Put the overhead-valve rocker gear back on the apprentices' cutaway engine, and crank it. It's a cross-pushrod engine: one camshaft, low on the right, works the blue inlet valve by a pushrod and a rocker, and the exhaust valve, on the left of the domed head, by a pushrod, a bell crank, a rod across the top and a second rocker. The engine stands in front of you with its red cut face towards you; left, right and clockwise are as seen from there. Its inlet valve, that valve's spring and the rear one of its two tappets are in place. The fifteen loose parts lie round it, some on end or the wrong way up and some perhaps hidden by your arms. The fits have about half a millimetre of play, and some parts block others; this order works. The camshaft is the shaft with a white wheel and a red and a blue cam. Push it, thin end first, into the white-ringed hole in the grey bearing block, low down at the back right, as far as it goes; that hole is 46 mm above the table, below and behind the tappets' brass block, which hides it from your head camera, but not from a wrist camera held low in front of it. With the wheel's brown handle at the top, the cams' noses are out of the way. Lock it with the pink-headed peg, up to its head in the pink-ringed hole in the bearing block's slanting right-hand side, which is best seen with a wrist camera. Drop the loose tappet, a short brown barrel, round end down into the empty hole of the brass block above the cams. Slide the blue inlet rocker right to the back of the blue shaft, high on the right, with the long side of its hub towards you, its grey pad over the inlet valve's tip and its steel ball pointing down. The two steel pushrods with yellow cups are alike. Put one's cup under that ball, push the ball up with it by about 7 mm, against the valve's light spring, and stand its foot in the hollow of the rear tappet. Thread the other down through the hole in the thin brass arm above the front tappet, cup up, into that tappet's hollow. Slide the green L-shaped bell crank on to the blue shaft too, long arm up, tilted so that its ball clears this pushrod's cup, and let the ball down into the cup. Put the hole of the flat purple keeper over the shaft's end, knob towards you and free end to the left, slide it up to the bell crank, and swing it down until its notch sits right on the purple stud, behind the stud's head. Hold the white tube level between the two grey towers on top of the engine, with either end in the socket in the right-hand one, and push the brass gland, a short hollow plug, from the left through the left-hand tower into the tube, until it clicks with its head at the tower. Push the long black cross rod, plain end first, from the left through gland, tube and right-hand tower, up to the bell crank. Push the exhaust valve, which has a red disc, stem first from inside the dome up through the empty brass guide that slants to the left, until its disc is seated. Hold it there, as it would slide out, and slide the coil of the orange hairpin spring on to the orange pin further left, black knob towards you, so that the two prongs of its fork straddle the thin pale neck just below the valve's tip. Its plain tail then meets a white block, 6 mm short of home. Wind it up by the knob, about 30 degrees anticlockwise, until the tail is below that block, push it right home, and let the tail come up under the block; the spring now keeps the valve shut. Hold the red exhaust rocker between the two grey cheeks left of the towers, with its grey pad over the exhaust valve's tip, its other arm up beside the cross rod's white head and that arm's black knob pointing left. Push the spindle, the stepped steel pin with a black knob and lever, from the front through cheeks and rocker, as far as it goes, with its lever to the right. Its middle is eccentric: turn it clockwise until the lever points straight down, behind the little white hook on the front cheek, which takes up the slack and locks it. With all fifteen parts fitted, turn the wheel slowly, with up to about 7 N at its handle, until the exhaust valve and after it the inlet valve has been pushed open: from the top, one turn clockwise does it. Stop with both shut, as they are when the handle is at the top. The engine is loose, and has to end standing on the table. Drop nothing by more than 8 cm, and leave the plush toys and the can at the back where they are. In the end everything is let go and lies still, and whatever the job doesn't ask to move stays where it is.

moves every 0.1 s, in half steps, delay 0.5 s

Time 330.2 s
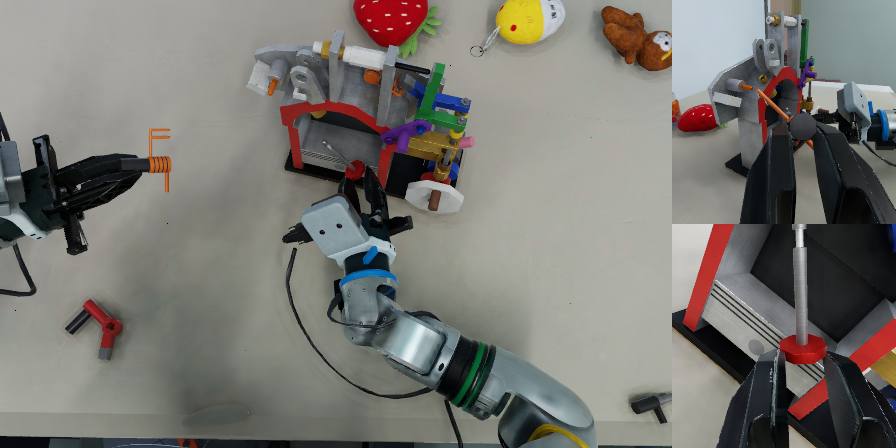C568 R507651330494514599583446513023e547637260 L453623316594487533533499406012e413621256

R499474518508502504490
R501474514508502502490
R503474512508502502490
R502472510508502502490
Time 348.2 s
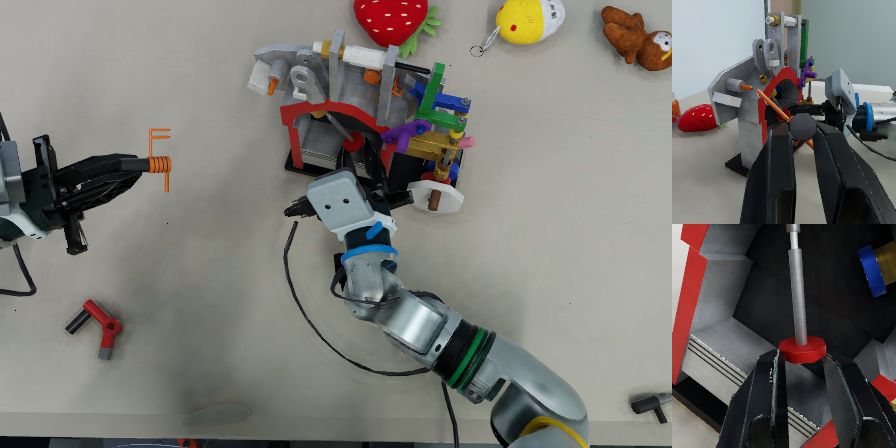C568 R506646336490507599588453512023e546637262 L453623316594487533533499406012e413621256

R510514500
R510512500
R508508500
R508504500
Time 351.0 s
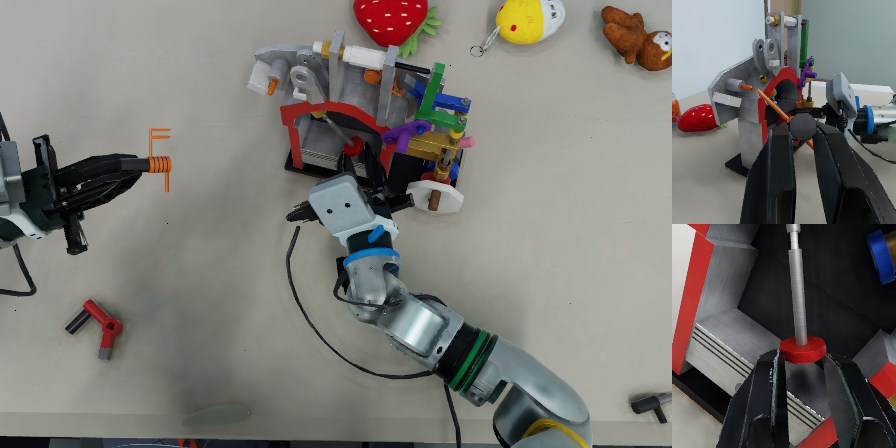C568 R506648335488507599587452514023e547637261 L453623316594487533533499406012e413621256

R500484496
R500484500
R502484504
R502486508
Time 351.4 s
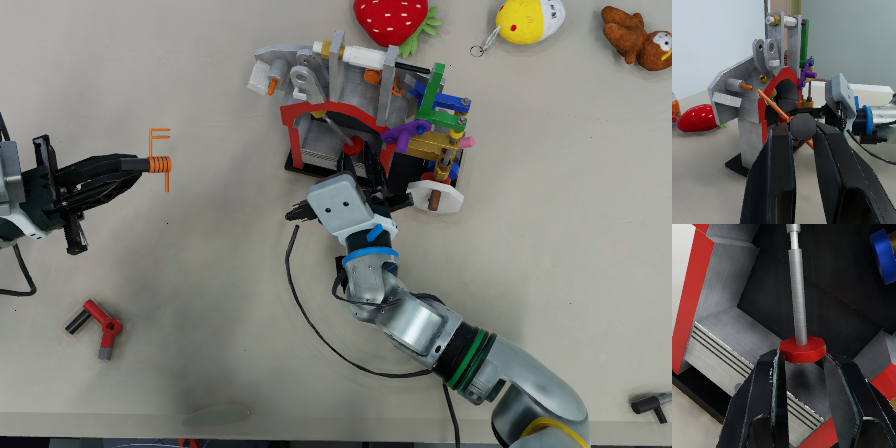C568 R506648335489508599586452514023e546637261 L453623316594487533533499406012e413621256

R502486510
R501488512
R501488512
R497488510
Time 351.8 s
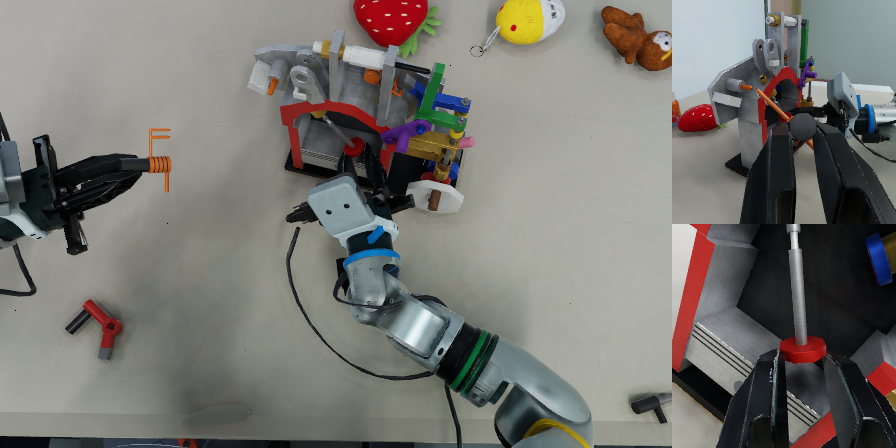C568 R506647335489508599586451514023e547637261 L453623316594487533533499406012e413621256

R494488506
R494490504
R494490500
R496488498
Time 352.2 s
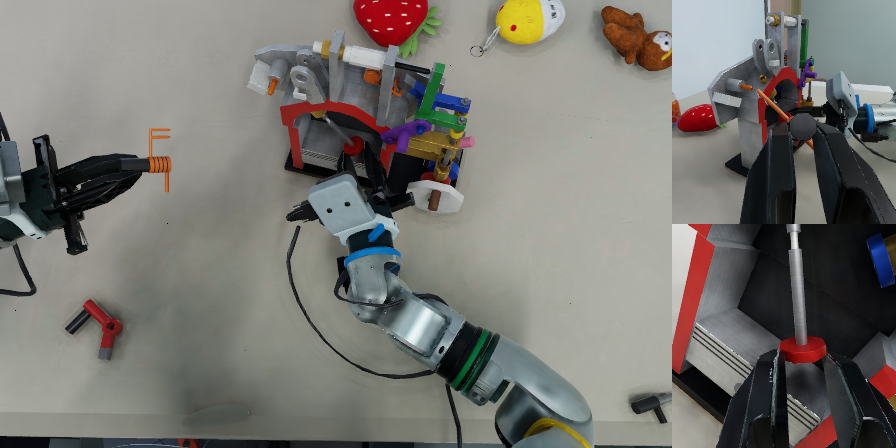C568 R506647335488508599586452515023e547637261 L453623316594487533533499406012e413621256

R498488496
R496484498
R494482500
R492480502
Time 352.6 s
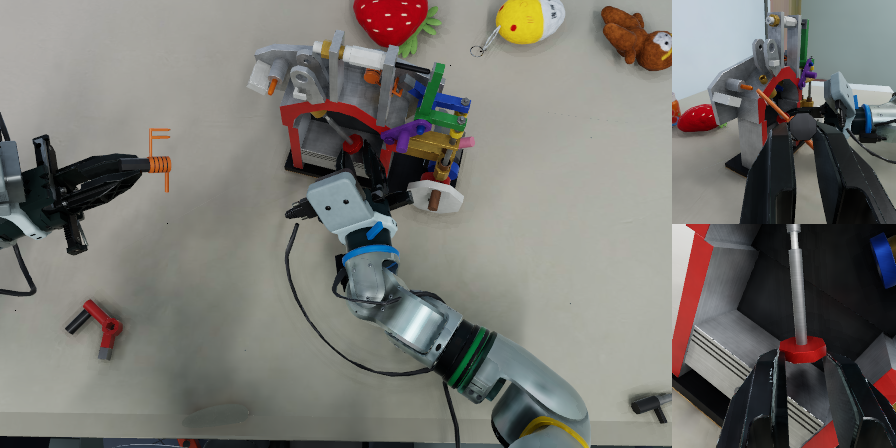C568 R506648336488508599587452514023e546637262 L453623316594487533533499406012e413621256

R490478504
R490476504
R488474505506498504490
R488474505506498504490
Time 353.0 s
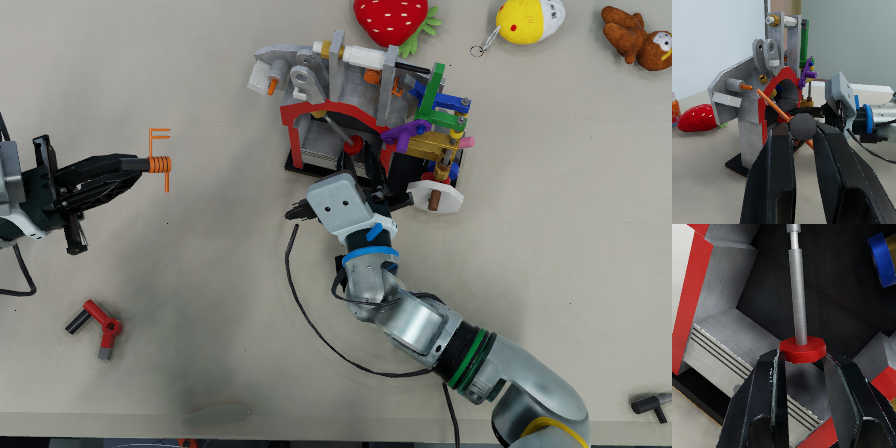C568 R506648335489508599586451513023e546637262 L453623316594487533533499406012e413621256

R490476504506498504490
R490478502506498506490
R490478502506498506490
R490478502506498506490
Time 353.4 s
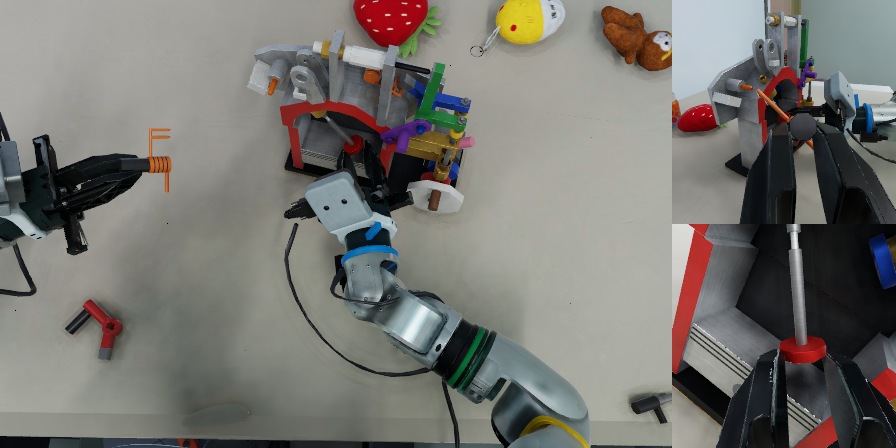C568 R506647336490509599586450513023e546637262 L453623316594487533533499406012e413621256

R490484502504496504490
R490486502
R490486500
R492486500
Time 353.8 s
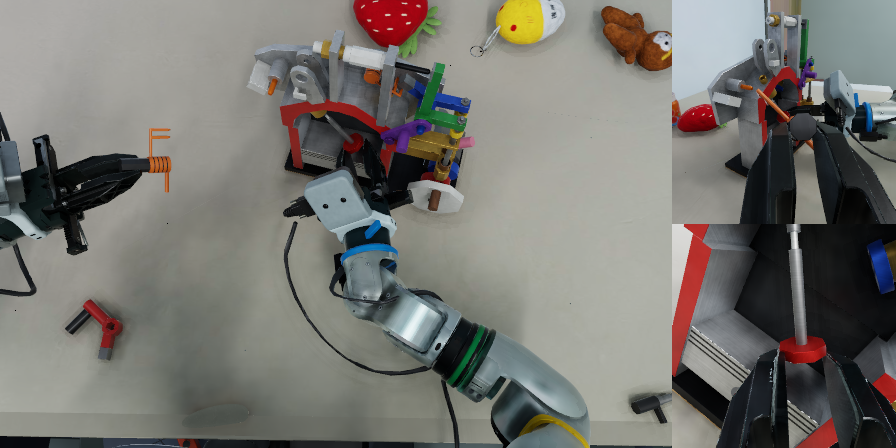C568 R506646336490508599586451513023e546636262 L453623316594487533533499406012e413621256

R492486500
R492488500
R492488502
R492488502
R494490500
R494490500
R494490500
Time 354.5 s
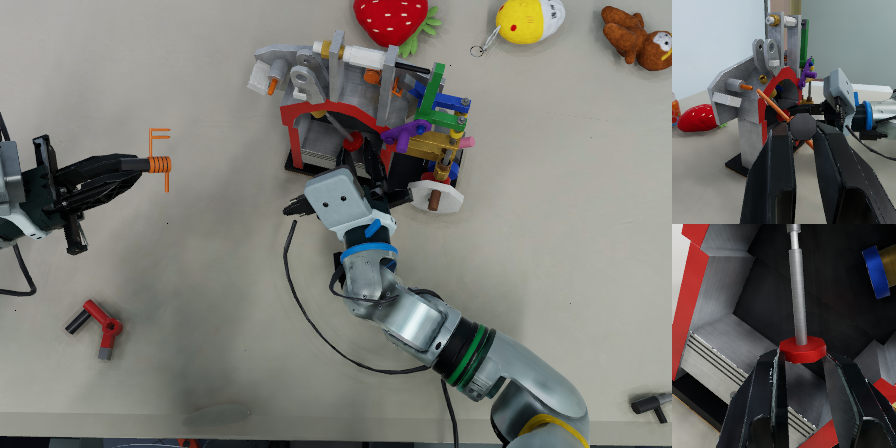C568 R506646336490509599586451513023e546636262 L453623316594487533533499406012e413621256

R494490502
R494490500
R494490500
R494490500
R494490500
R494490502
R494490500
R500496500
R502502500
R504506498
R508510498
R512514495
R516520495
R516522497
R520526497496508496490
R524532499492510492490
R526532497492510492490
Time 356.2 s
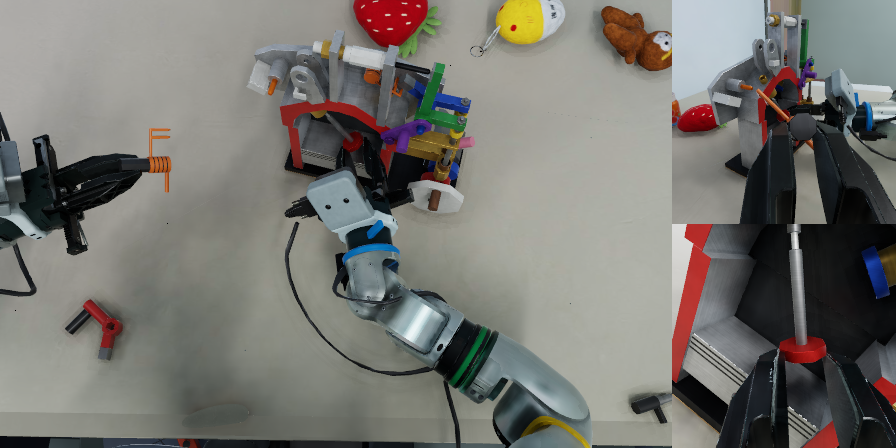C568 R506646336487506599587452514023e547636262 L453623316594487533533499406012e413621256

R526534497492510492490
R526534497492510494490
R524532497492510494490
R520528499492508494490
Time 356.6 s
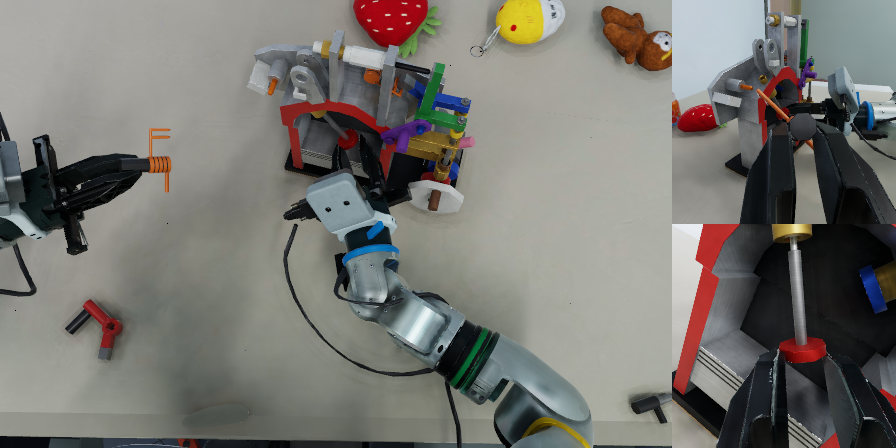C568 R504644336484503599587454515023e547637261 L453623316594487533533499406012e413621256

R512520499494504494490
R512520499494504494490
R510518500494504496490
R510516498494502496490
R510516500494502496490
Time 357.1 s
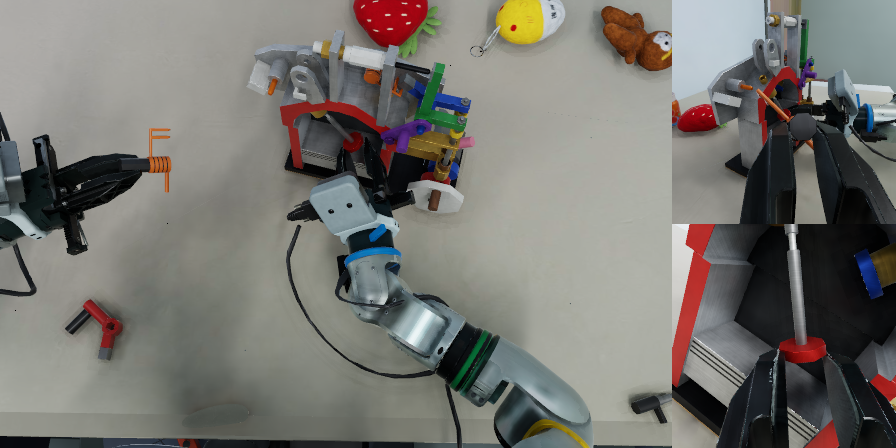C568 R506646335487503599587453513023e547637261 L453623316594487533533499406012e413621256

R510516500494502496490
R510516500496504496490
R508514500
R508512500
R506512498
R506510498
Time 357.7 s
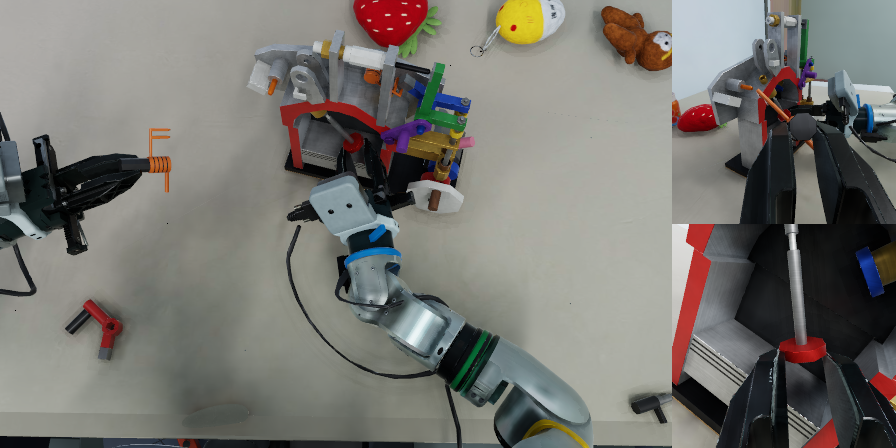C568 R506646335487504599587453513023e547637261 L453623316594487533533499406012e413621256

R506508500
R506508500
R506508500
R504508500
R506508500
R506508500
R506508500
R506508500
R504508500
R506508500
R504508502504498500490
R504506504508494502490
R504506504508496500490
R506504502
R506502502
R504500502
R502498502
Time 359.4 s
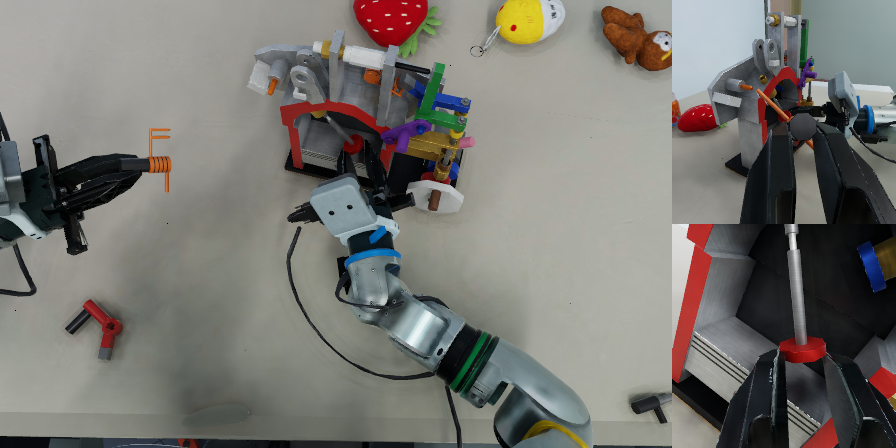C568 R506647335486502599588454514023e547637261 L453623316594487533533499406012e413621256

R500496504
R500496504
R500498502
hold
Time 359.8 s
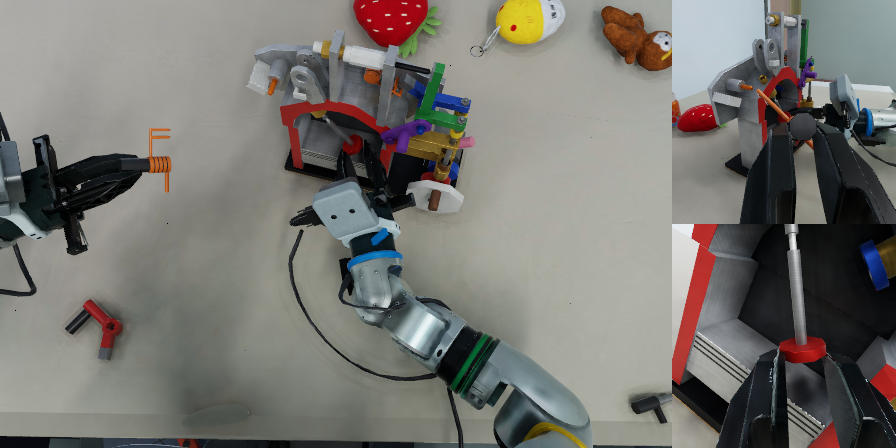C568 R506647335485500599588454514023e547638260 L453623316594487533533499406012e413621256

R502496500
R504496500
R504496498
R506494500
R506494502
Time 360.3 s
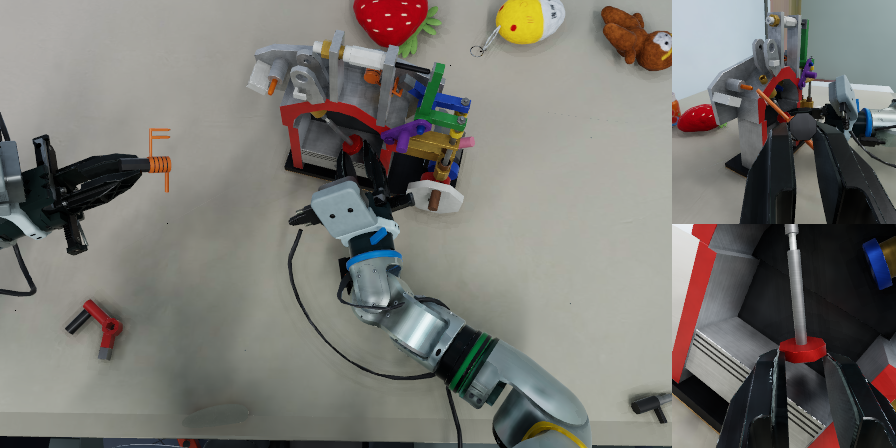C568 R506647336485501599587453513023e547638260 L453623316594487533533499406012e413621256

R506494504
R506494506
R504494508
R504496510
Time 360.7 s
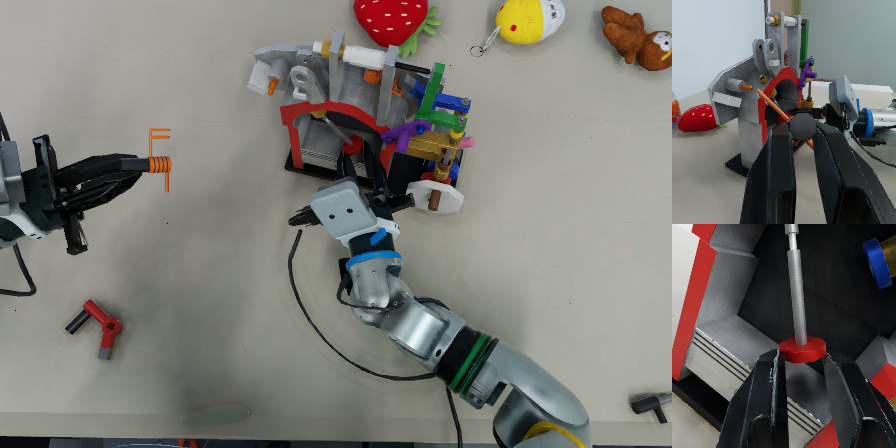C568 R506647335486501599587452513023e547638260 L453623316594487533533499406012e413621256

R502494508
R498494506
R498494504
R498494502
R498492500
R500492500
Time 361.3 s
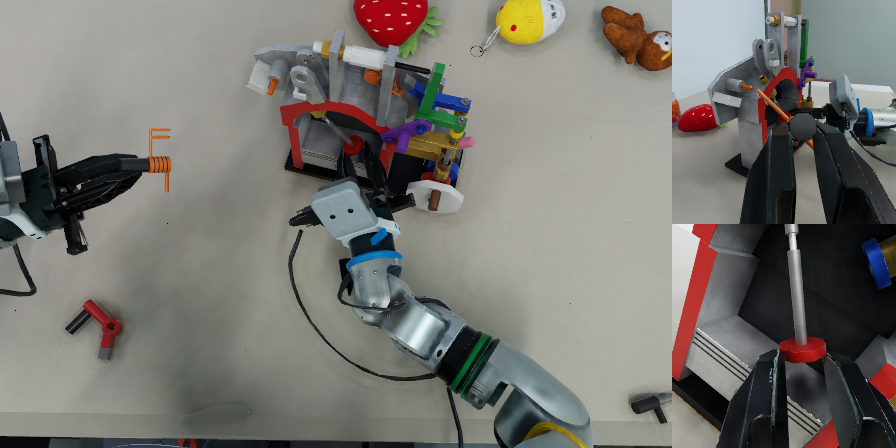C568 R506647335485501599587453514023e547637260 L453623316594487533533499406012e413621256

R500492502
R500490502
R498488504
R496484504
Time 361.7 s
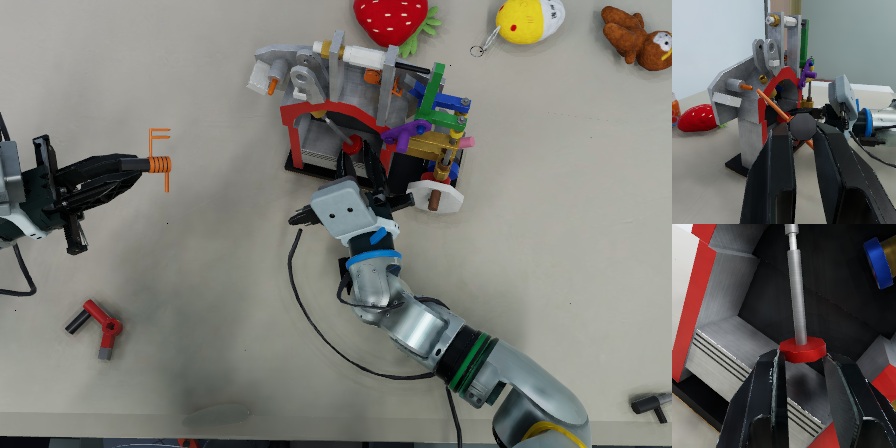C568 R506647336485501599587453514023e547638261 L453623316594487533533499406012e413621256

R496482504
R494480504
R494480504
R494480504504498504490
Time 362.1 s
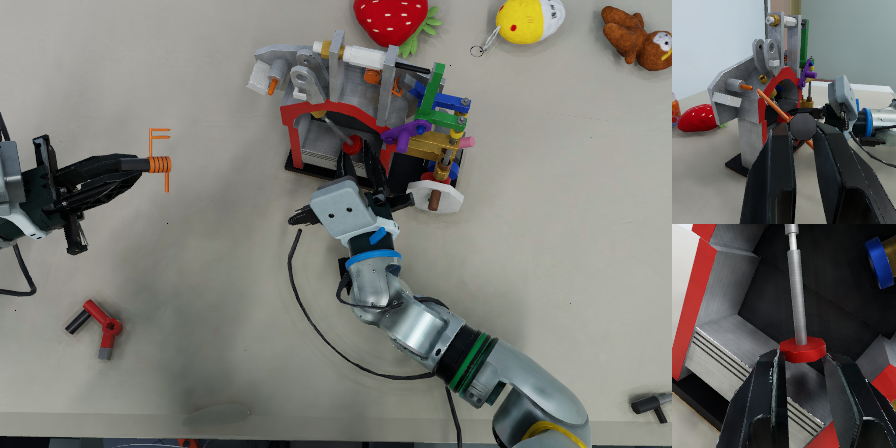C568 R506647336486502599587452513023e547637261 L453623316594487533533499406012e413621256

R494480504504498504490
R494480504506498504490
R494486502
R496490502
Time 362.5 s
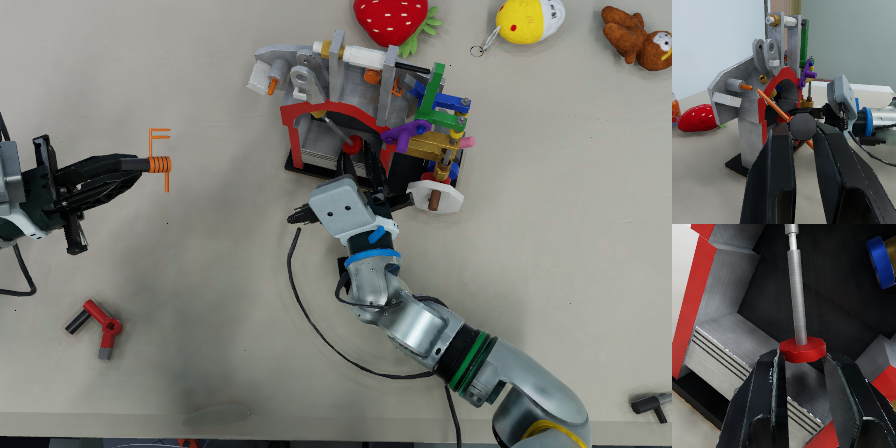C568 R506647336487503599586451513023e547637261 L453623316594487533533499406012e413621256

R496492502
R496492502
R496492502
R496492502
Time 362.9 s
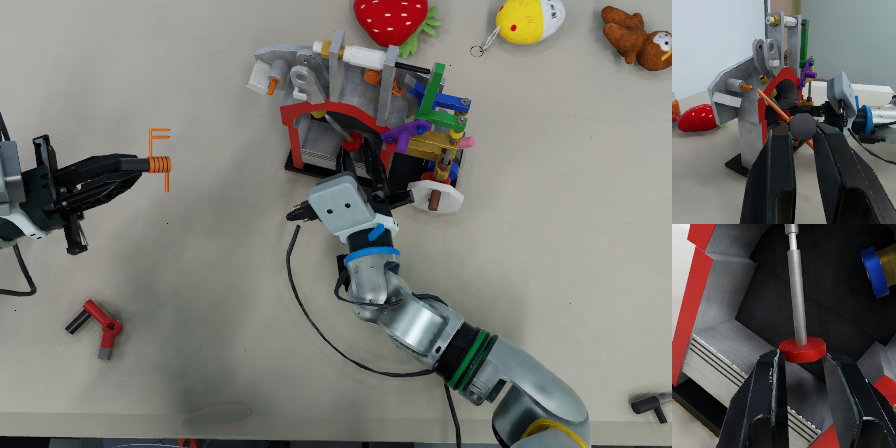C568 R506646336487502599587452513023e546637261 L453623316594487533533499406012e413621256

R496492502
R496492502
R496492502
R496492502
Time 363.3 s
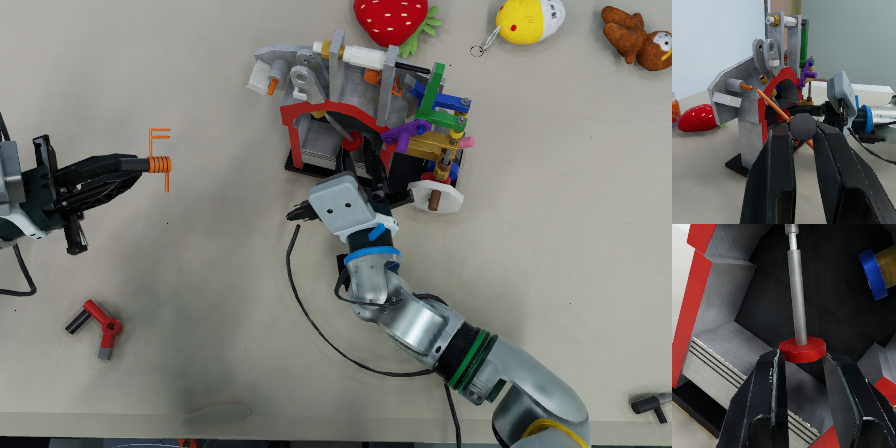C568 R505646336486502599587452513023e546637261 L453623316594487533533499406012e413621256

R496492502
R496492502
R500500500
R504504500
R508508498
R510514498
R514518497
R516522495
R518522495
R516522497496504496490
R516520497496504496490
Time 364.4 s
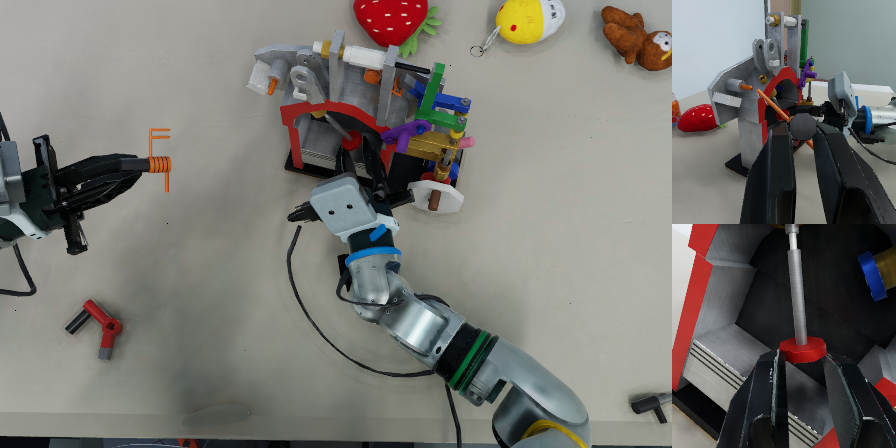C568 R505646336485500599587453513023e547637261 L453623316594487533533499406012e413621256

R514518497496504496490
R514518497496504496490
R514518497494504496490
R512516497494504496490
